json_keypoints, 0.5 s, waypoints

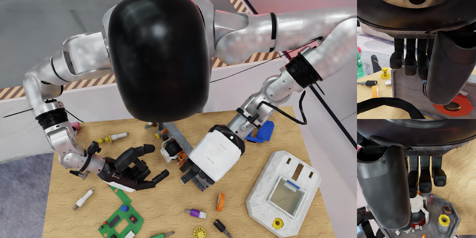R 150 -43 271, -31 94 13, 64 31 -71, 73, tips 9 64 197, -10 195 197, -14 78 131, -32 80 122, -51 87 115. L 167 57 306, -41 -32 -85, -57 82 -4, 6, tips -59 -113 197, -69 -155 184, -50 -79 119, -66 -79 108, -83 -84 96. Camera 295 -6 895, -39 5 -92, 13 99 0
{"right": {"points": [186.6, -156.5, 255.5, 120.2, -57.7, 304.2, 179.2, -29.2, 238.6], "thumb": [8.9, 63.6, 197.0], "index": [-9.9, 194.8, 196.6], "middle": [-14.2, 78.1, 130.8], "ring": [-31.8, 79.7, 122.1], "little": [-51.4, 87.3, 115.3]}, "left": {"points": [216.0, 95.8, 408.5, 159.7, 67.4, 305.5, 174.2, 46.4, 306.6], "thumb": [-58.8, -113.4, 196.7], "index": [-68.7, -154.6, 184.3], "middle": [-49.6, -79.0, 118.9], "ring": [-65.6, -78.6, 108.1], "little": [-83.4, -83.6, 96.0]}}

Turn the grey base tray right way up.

{"right": {"points": [175.7, -143.4, 244.1, 110.8, -44.7, 293.5, 167.1, -16.4, 229.8], "index": [-9.8, 195.3, 196.4], "ring": [-31.7, 79.7, 121.9]}, "left": {"points": [216.0, 95.9, 408.5, 161.4, 65.2, 305.6, 172.7, 48.7, 306.5], "thumb": [-58.7, -112.9, 196.7], "index": [-68.7, -154.4, 184.2], "little": [-83.3, -83.6, 95.9]}}
